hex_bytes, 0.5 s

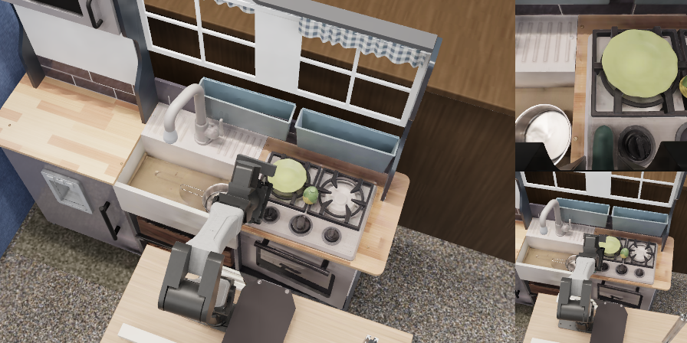R -18 1434 705, 21 80 56, 94 0 -35, 36. Camera 1456, 0 87 50, 100 0 0

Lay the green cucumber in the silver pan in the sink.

7FB8067FF8108027EFD6A
